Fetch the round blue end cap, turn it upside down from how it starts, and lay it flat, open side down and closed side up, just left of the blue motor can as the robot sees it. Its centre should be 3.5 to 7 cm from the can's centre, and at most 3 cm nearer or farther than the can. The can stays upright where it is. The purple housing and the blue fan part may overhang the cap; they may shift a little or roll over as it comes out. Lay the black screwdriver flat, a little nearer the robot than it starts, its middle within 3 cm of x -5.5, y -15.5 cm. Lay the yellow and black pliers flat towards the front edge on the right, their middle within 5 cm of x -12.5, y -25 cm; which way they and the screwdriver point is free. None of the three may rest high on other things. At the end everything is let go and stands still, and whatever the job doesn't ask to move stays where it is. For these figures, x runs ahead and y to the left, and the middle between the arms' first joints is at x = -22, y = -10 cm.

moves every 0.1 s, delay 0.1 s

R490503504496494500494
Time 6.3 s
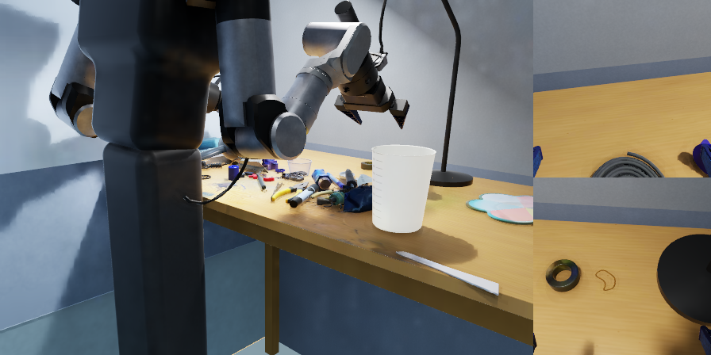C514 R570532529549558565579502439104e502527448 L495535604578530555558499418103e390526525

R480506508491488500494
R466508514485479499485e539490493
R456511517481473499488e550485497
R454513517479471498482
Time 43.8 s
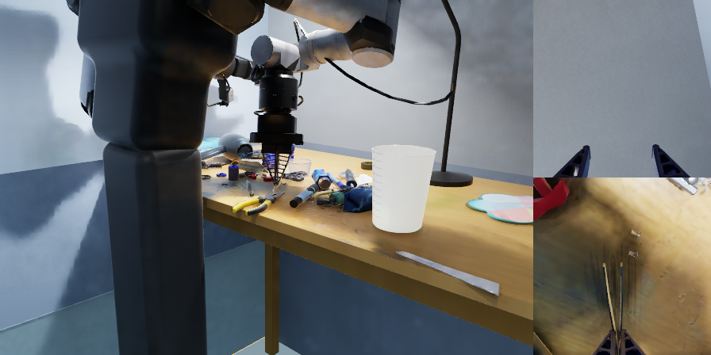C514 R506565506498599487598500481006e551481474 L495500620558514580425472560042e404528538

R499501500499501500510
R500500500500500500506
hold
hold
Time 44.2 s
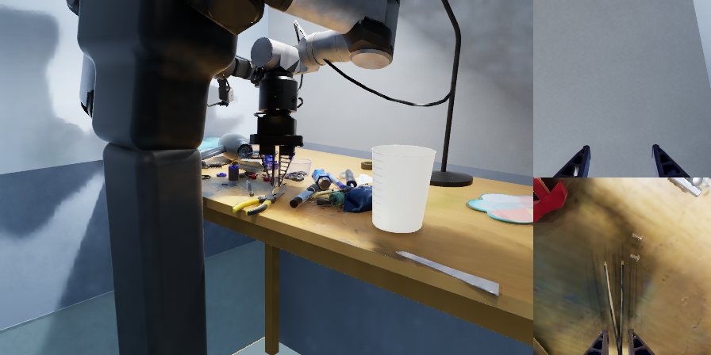C514 R506566506498599486598500481015e550481475 L495500620558514580425472560042e404528538

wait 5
R499490501
R499480501
R478481511503505499505
R456487519506510498505
R440494523508509499509
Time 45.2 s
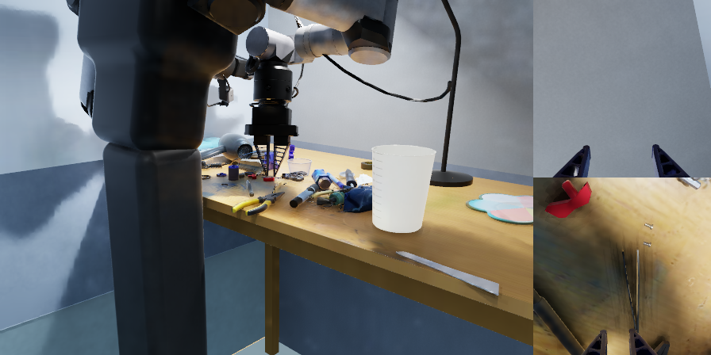C514 R496559510498600490596499472019e547480481 L495500620558514580425472560042e404528538

R438500525508511498507
R451501518505508498506
R468501511503505499500
R487501506502503499500e490495513
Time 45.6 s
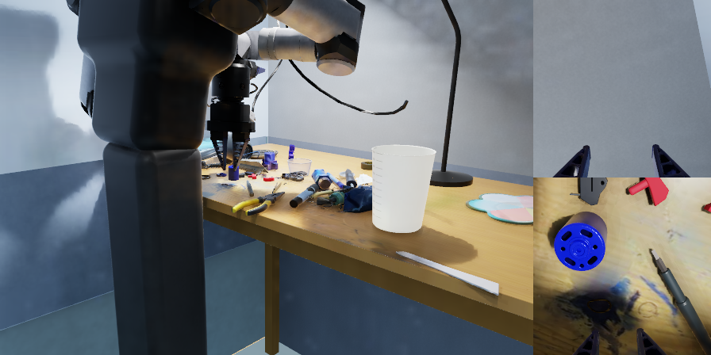C514 R476559519499600500591500460027e537484493 L495500620558514580425472560042e404528538

R496500501e497493507
hold
hold
hold
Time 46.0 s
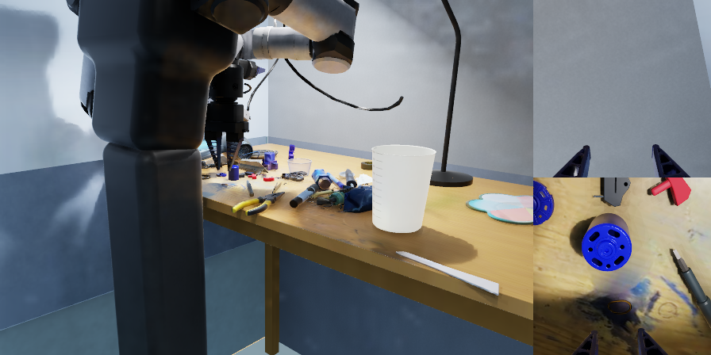C514 R475559519500600500591500459027e535484496 L495500620558514580425472560042e404528538

R500503499
R500505499
R500506500
R500504500e499495503
R499505500e499495504
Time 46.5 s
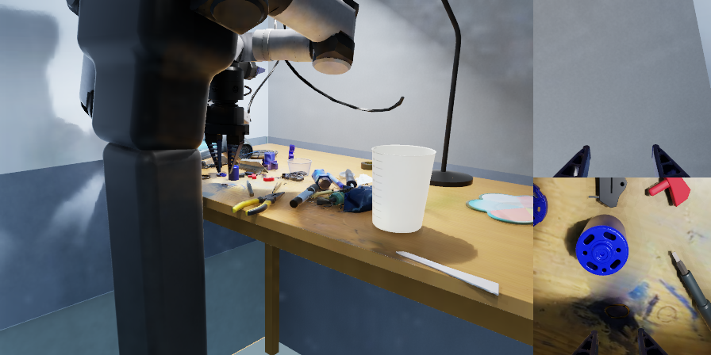C514 R475561518499600500591501460027e535484496 L495500620558514580425472560042e404528538

R501505501
R501506500
R500504500
R499505500
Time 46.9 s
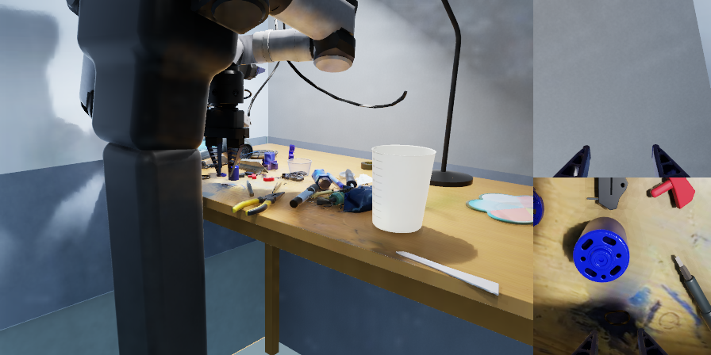C514 R476563519500600500591500459027e535483496 L495500620558514580425472560042e404528538

R499506500
R499506499
R499504500
R498504500
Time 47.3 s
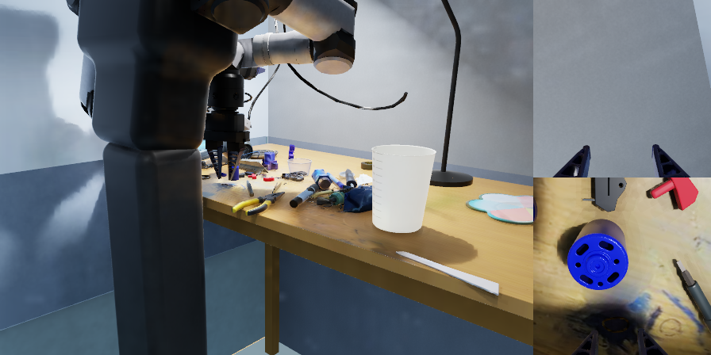C514 R476565519500600500591500459027e535484496 L495500620558514580425472560042e404528538

R498504500
R499503500
R499502500
R499502500
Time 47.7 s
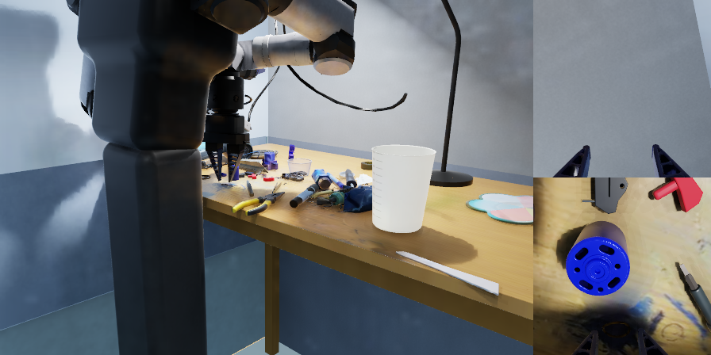C514 R476566519500600500591500459027e535484496 L495500620558514580425472560042e404528538

R499503500
R499503500
R498502500
R498502500
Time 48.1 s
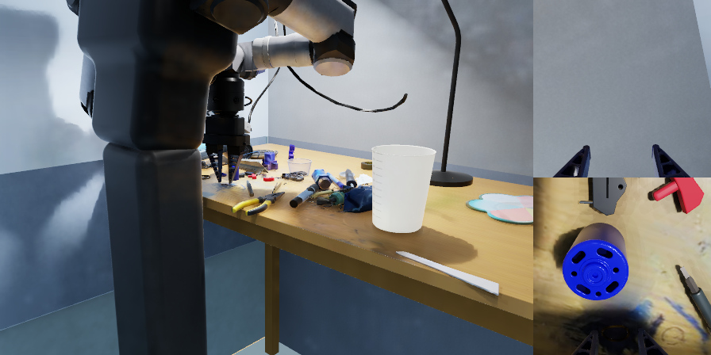C514 R476567519500600500591500459027e535485495 L495500620558514580425472560042e404528538

R499502500
R499502500
R499502500
hold
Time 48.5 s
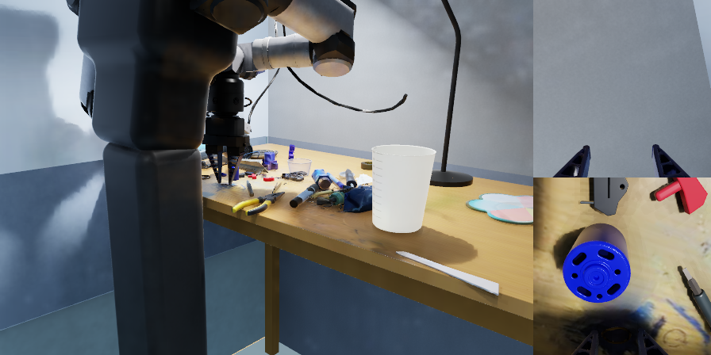C514 R476567519500600500591500459027e534485495 L495500620558514580425472560042e404528538

hold
R500500500
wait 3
R500500500500500500485
R500500500500500500485
R500500500500500500491
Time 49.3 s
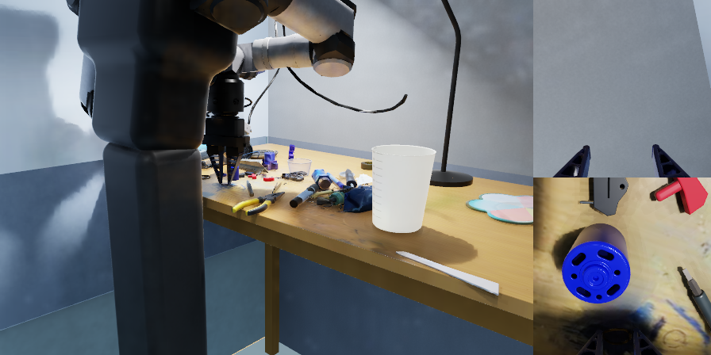C514 R476567519500600500591500459017e534485495 L495500620558514580425472560042e404528538

R500500500500500500495
R500500500500500500495
R500500500500500500495
R500500500500500500505
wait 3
R500493500
R500486500
R510484495
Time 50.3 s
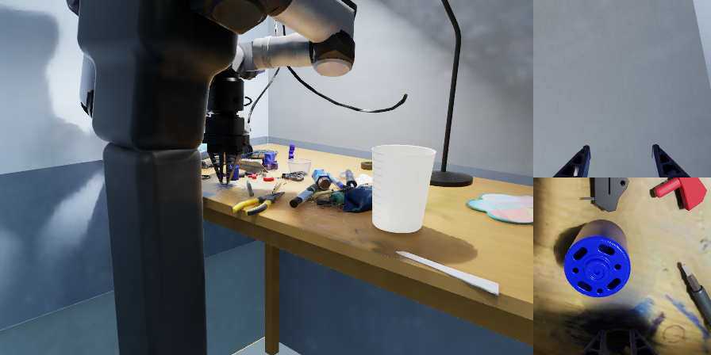C514 R475565518500600500591500459017e536484494 L495500620558514580425472560042e404528538

R520485489
R533491481
R540496477
R541500475
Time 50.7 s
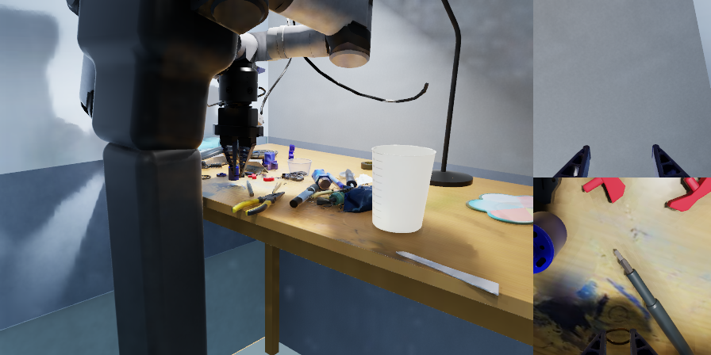C514 R488561512500600500591500459017e544480485 L495500620558514580425472560042e404528538

R538502475e525496454
R522506484e512503470
R506508494
R500505499
